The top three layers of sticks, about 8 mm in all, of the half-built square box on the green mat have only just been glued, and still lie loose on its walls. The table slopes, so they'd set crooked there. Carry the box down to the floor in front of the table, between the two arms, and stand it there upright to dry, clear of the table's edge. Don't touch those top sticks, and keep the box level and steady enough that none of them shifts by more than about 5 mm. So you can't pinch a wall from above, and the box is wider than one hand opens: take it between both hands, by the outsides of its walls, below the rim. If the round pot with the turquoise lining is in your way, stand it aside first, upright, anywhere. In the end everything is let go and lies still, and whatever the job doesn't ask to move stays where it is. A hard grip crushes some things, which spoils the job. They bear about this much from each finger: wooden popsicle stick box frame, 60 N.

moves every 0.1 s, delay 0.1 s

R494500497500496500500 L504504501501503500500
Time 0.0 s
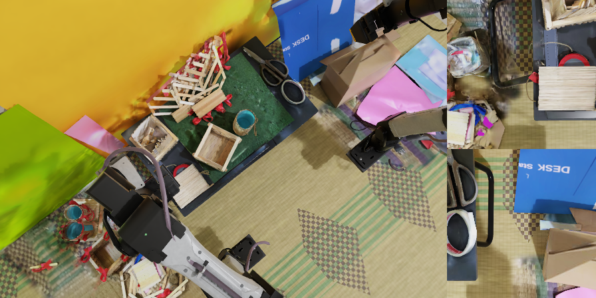C575 R590677383468587537578502562094 L453680274475590535578497562094

R488501494501492500500 L508507502502505500500
R477501489502485501500 L516512504504511501491
R468502484503478502500 L522511506507515502491
R462500482504475503500 L527513508508518502489
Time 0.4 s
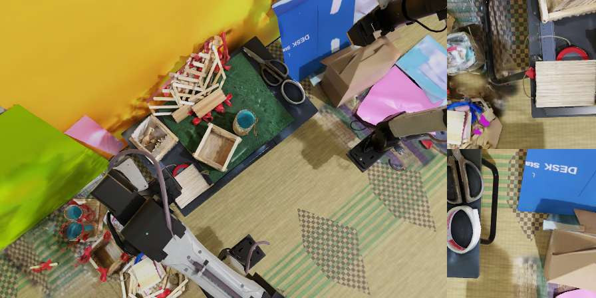C575 R586678381467587535574501568094 L455685274478591536580496559088

R460500479504473503500 L528514511509520502493
R459499478504472503500 L528516512509521501490
R459501479503472503500 L528516512508522501493
R459502480503472503500 L528516513509522501491
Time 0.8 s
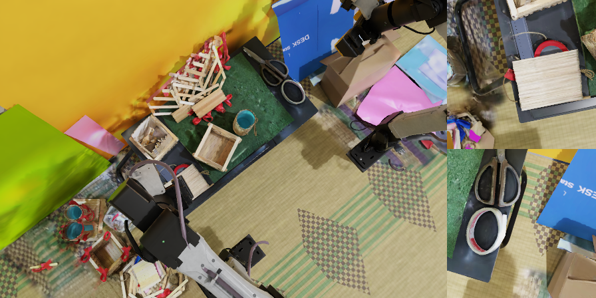C575 R575678375457586529554499584094 L462692275484588545589493545074

R459504479502472503500 L528516514509522501493
R459504478502471503500 L528516514509522501490
R459504478503471503500 L527516514509522501493
R459504478503471504500 L526517514509521501491
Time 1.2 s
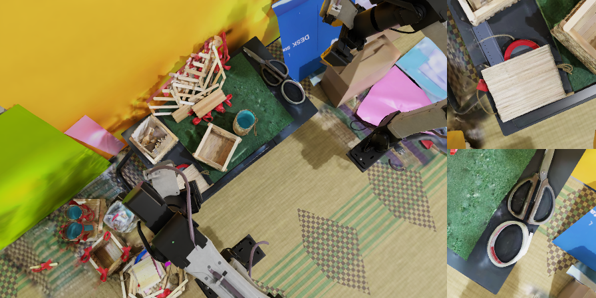C575 R563680370450585518530497595094 L470699278494585553596490527062

R459503478503471504500 L526518515509521501493
R460504477503471504500 L525518516510522501490
R459502478503471504500 L524518516510522501493
R459499478504471506500 L522519516510522501500
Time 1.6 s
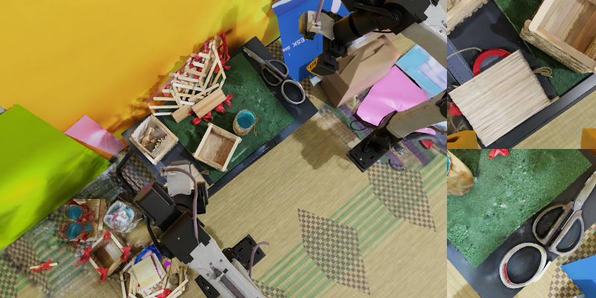C575 R552684364447585505504496600094 L476708282504581559599490508049

R457496479504470507500 L522519517509522501500
R457495478504470508500 L520519518509521500500
R457495478504470508500 L518521519509521500500
R469492483503478507500 L514514513507516499500
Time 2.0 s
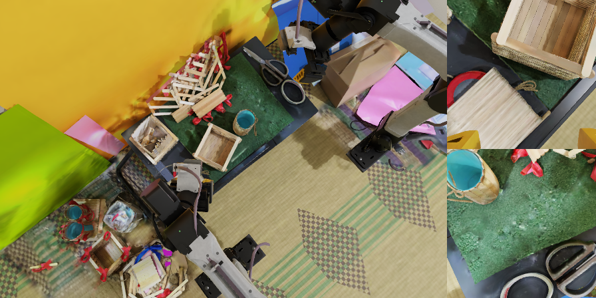C575 R542688360447584494480495598094 L480714286513577562599491490048

R471492485503479508500 L513512512506515499500
R473491485503480508500 L510509514507515500500
R472493484503480507500 L509511514507515500500
R478493486502485506500 L509507510505512499500
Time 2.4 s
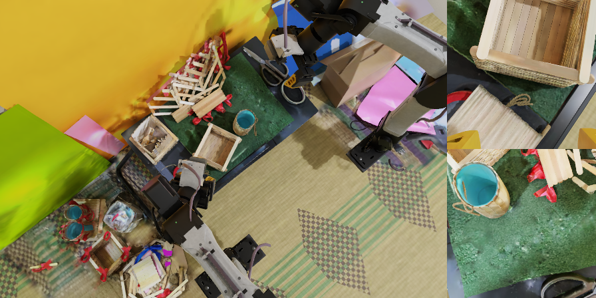C575 R534690356447584485462492592094 L482720290522574563597491477048

R481492488501487506500 L508504509505511500500
R482491488501488506500 L506503510506510500500
R482492488501488506500 L505504510506509500500
R484493487500488505500 L506504509505508499500
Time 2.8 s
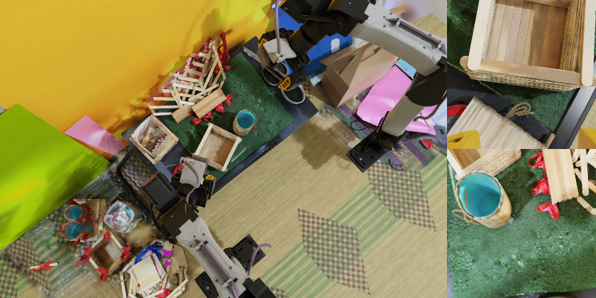C575 R529691354448583480451490586094 L482724293527573563594492468048

R485493489500489505500 L506503508504508499500
R485492489500489505500 L506503508504508499500
R485492488500489505500 L505502508505508500500
R486492489500491505500 L505500508505507500500
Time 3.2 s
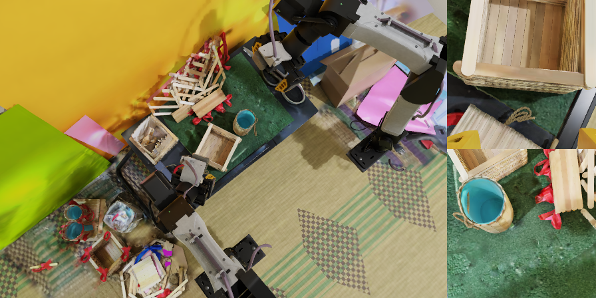C575 R527692353449583477445489583094 L482727294531572562593492464048

R489491490500493505500 L505498506505506500500
R491490491499494504500 L505497505504505499500
R492489492499495505500 L505497505504504499500
R492490492499496505500 L505497504503503499500
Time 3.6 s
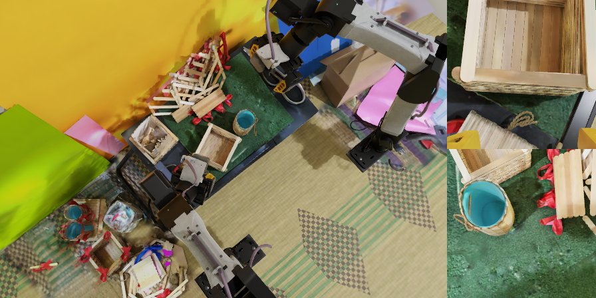C575 R526693352450583475442489581094 L482727295532571563592493461048

R492491492499496504500 L504496504503503499500
R492491492499496504500 L505497504503503499500
R492491492499496504500 L505497504503503499500
R492491492499496504500 L504497504503503499500
R492491492499496504500 L505497504503503499500
R492491492499496504500 L505497504503503499500
R492491492499496504500 L505496504503503499500
R494492493499497504500 L504496504503503499500
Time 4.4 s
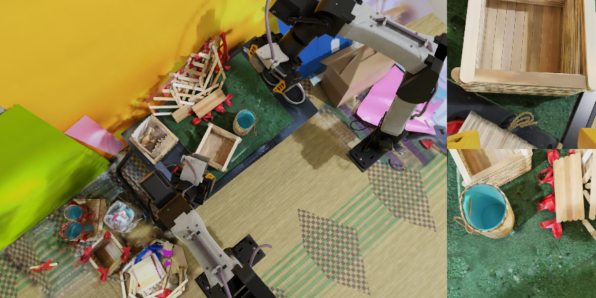C575 R525692352450582474441488580094 L482727295532571563592493461048

R497495496499498503500 L504496504503503499500
R498497499 L504496504503503499500
R498497500 L505496504503503499500
R498498500 L504496504503503499500
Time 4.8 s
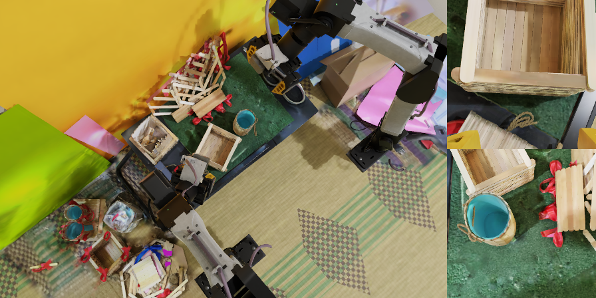C575 R524691350449581472439488579094 L482727295532571563592493461048

R499498500 L504497504503503499500
R499498501 L503497503503502500500
R499498501 L503497503502502500500
R499498501 L503497503
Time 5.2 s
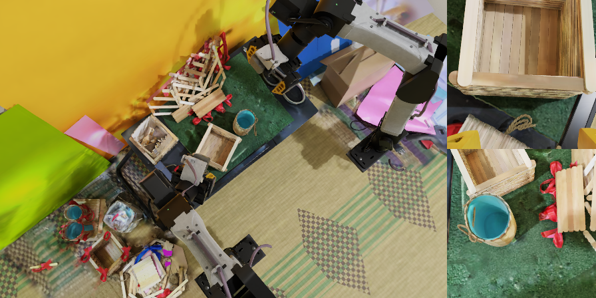C575 R524691350449581472439488578094 L483727295533570563591493460048

R499498501 L503497503
R499498501 L502497503
R499498501 L502497503
R499498501 L502497503
R499498501 L502497502
R499498501 L502497503
R499498501 L502497503
R497504494503502497500 L502497503
R495509487505503494500 L502497503
R493520479507506489500 L502497503
R493529478509509485500 L502497502
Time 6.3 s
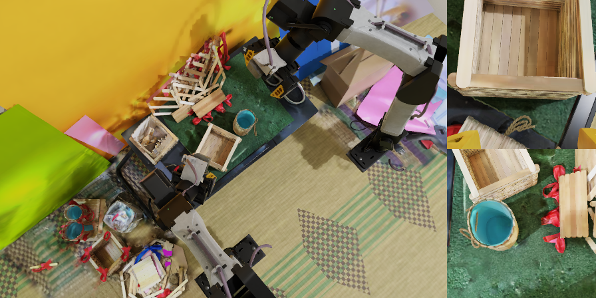C575 R522691346450582473438487577094 L483727296534570563591493459048

R496531485509511485500 L501497502
R497540489510512483500 L500498502
R497546491511514481500 L500498502
R499544492510512482500 L500498502
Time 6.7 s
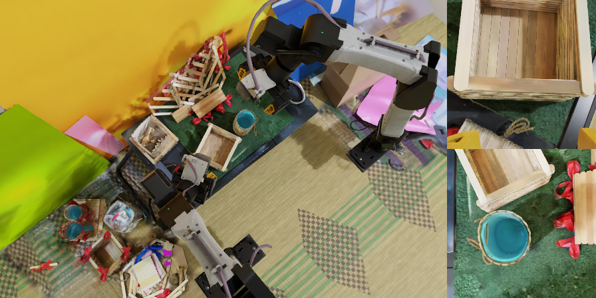C575 R518697338458589482439487578094 L484727296534570563591493459048

R499547495511513481500 L500498502
R500547499512513482500 L499498501
R501540501511512484500 L499498501
R501539504512512485500 L499498501
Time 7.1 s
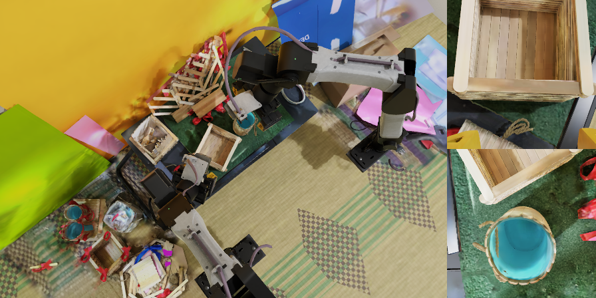C575 R516711333473596493443490582094 L484727296535570563591493458048

R499538507514512485500 L499498501
R499532507513510487500 L499498501
R500536509512509488500
R500538512511509490500 L499499501
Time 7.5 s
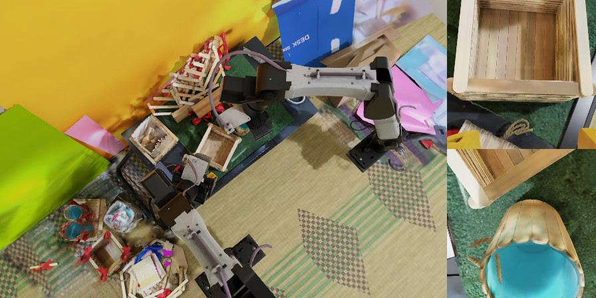C575 R515724332487599502448491585094 L484727296535569563590493458048

R501530511510507492500
R501524510508505495500
R500518508506504498500
R502512507505503499495
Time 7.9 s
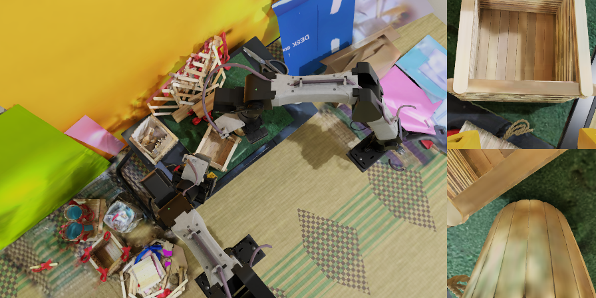C575 R515732333495600508451491587094 L484727296535569563590493458048

R508512506504502496495
R510512505504502495494
R510511505504502495494
R510511505504502495494
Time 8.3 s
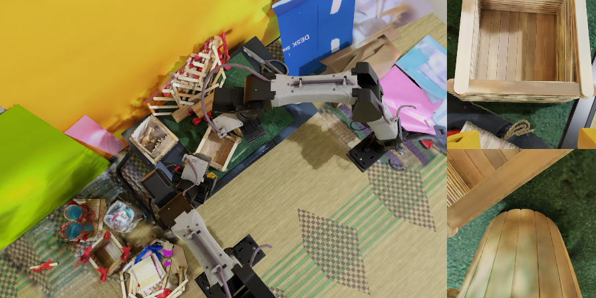C575 R513733334492599509452488587087 L484727296535569563590493458048

R510511505504502495494
R510511505504502495494
R510511505504502495494
R507508504503502496494
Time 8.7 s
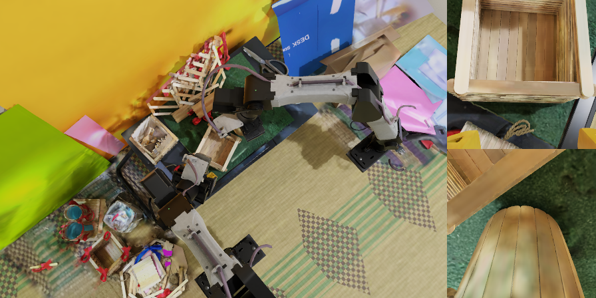C575 R513733334493599510452488587079 L484727296535569563590493458048

R505505502502501498494
R503504501501500498494
R503502500500500499494
R501500500500500500494
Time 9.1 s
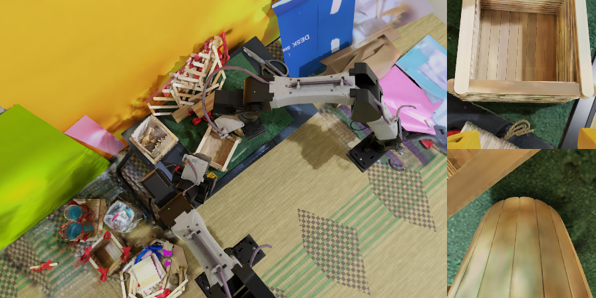C575 R515735335496599512453487587069 L484727296535569563590493458048

R501501500500500499494
R501500500500500500494
R501500500500500500494
R501500500500500500494
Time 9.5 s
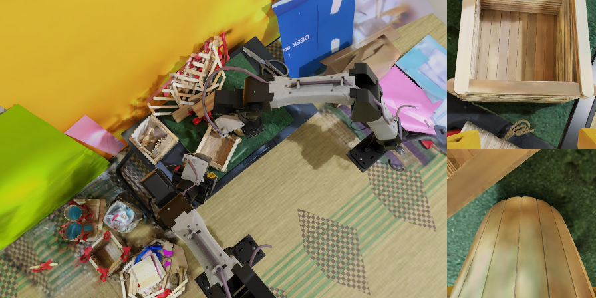C575 R515735335496599512453487587062 L484727296535569563590493458048

R501500500500500500494
R501500499500500500495
R501500499500500500507
R501494499
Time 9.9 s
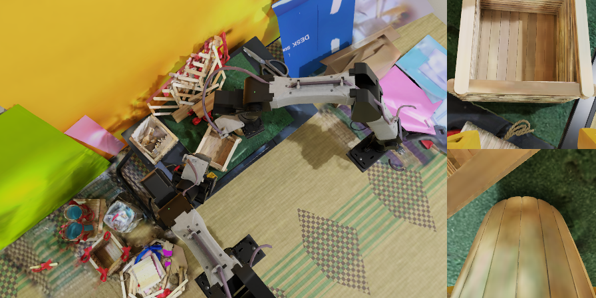C575 R515735335496599512453487587061 L484727296535569563590493458048

R502488499
R507481508
R510473518
R513472530
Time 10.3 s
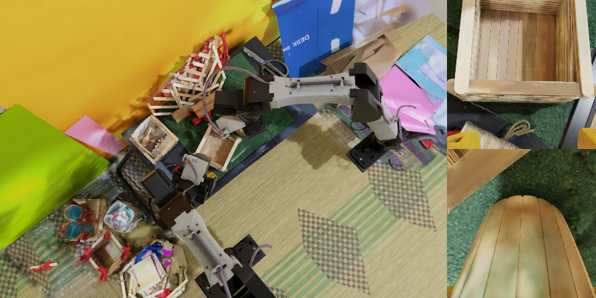C575 R517735335499599512453489587061 L484727296535569563590493458048

R516471540500500505500
R518472542500499505500
R519476540500498505500
R517480536500497505500
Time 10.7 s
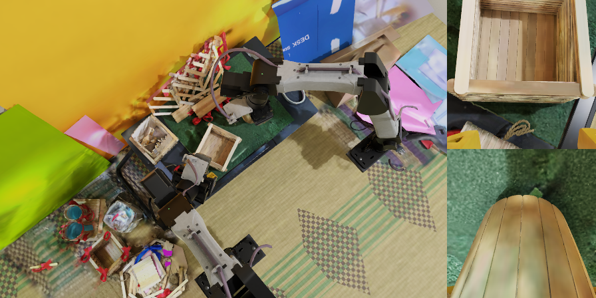C575 R522732345501599512455489588061 L484727296535569563590493458048

R516482533500497504500
R511482525500497504500
R508486520500497505500
R505490517500497505500
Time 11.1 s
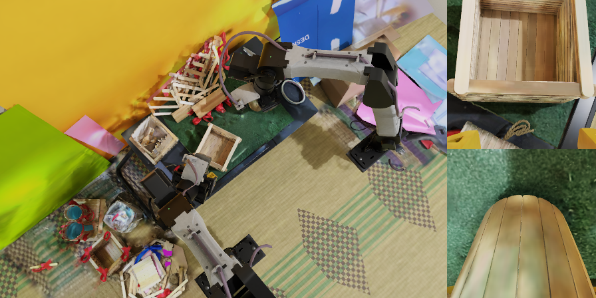C575 R528732356501599512454490588061 L484727296535569563590493458048

R505491515500498505500
R505491514500498505500
R504491512500499505500
R504490511500499504500
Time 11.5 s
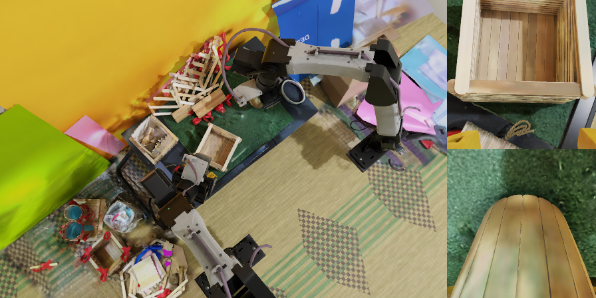C575 R529733359499599512453489587061 L484727296535569563590493458048

R503493510
R503497509
R503499509
R503501510
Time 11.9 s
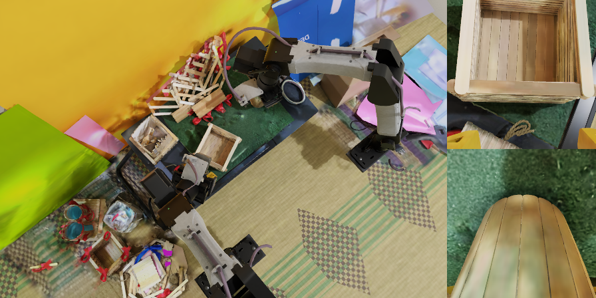C575 R529733359497599512452488587061 L484727296535569563590493458048

R503501510
R503501510
R503501510
R503501510
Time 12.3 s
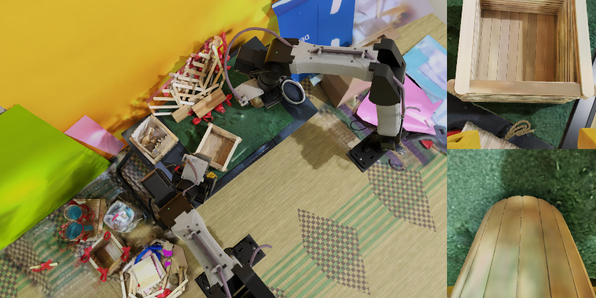C575 R529733359496599512452488587061 L484727296535569563590493458048

R503501510
R503501510
R503501510
R503501510
R503501510
R503501510
R503501510
R503501510
R503501509
R503501509
R503501509
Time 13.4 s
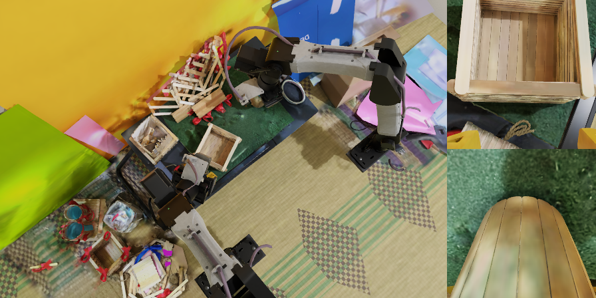C575 R529733359496599511452488587061 L484727296535569563590493458048

R503501509
R503501509
R503501509501501499531
R503501509501501499531
R503500507501501499516
R501500503
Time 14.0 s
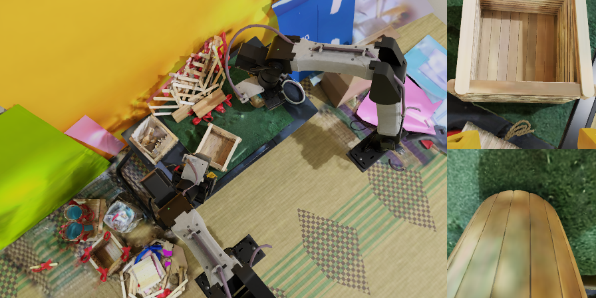C575 R530733361496599512453488587090 L484727296535569563590493458048

R501500502
R501500502
R501487499
R501475495
R497462493495494504500
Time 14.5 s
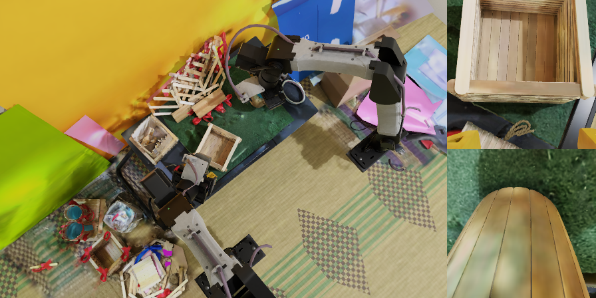C575 R531733361498599511453489588091 L484727296535569563590493458048

R489454493491490510500
R486454484487485513484
R483455477485483515484
R479459469483482516474
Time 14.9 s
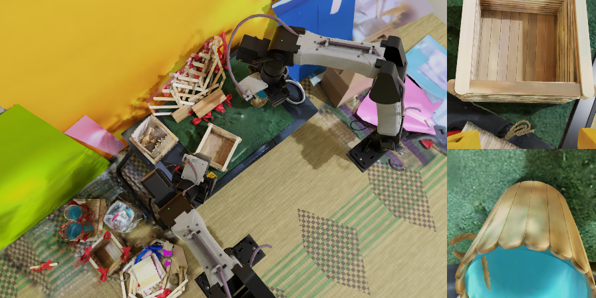C575 R531725358496600503446495584079 L484727296535569563590493458048

R476462464482481517482
R473470462482481517474
R472478460481480515482
R469487458481480514474
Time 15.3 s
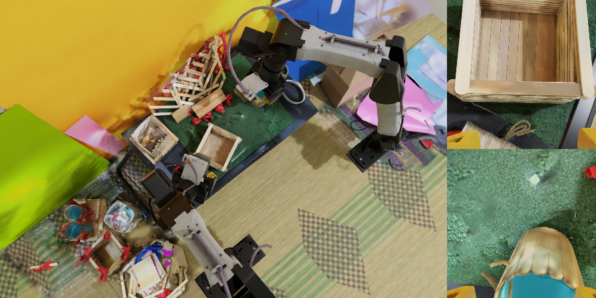C575 R526719351486598488435500576049 L484727296535569563590493458048

R467495458480479513482
R476497467485484509491
R476497473486485510484
R475494477487486511484
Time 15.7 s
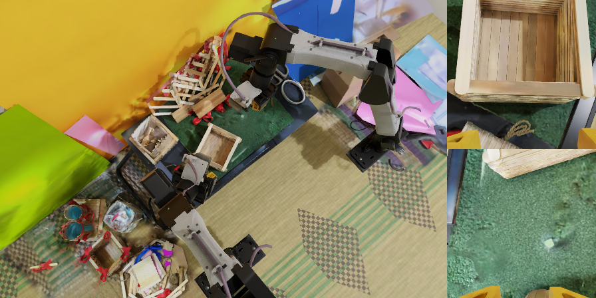C575 R518720342482593468423506563019 L484727296535569563590493458048

R475495478487486511494
R481495481489490508500
R483494484490491508500
R483493486491491508500
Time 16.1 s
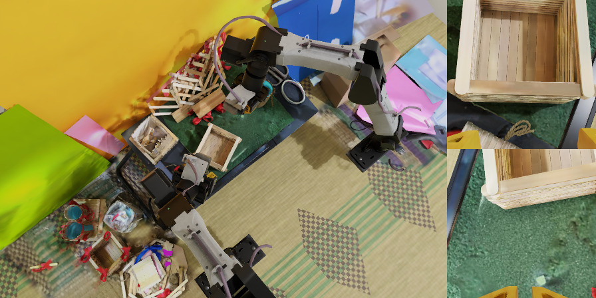C575 R513723338480589458417507555006 L484727296535569563590493458048

R484493488492492508500
R486495489492492507500
R487494490492493506500
R487493491492493506500
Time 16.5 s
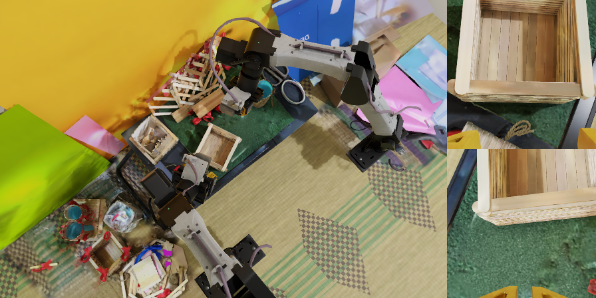C575 R510724337479586453414506550006 L484727296535569563590493458048

R488494492493494506500
R489493493494495506500
R492491494495497505500
R494489494495498504500
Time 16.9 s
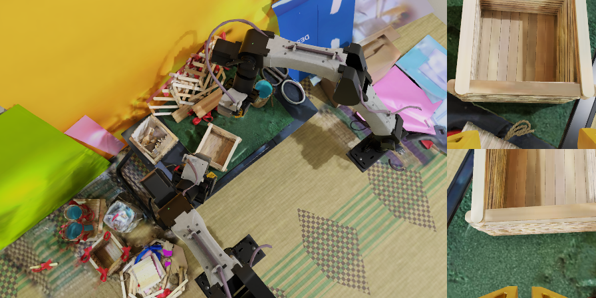C575 R507726336480583448411506545006 L484727296535569563590493458048

R495489495496498504500
R495489495496498504500
R495491496496499503500
R495491496497499503500
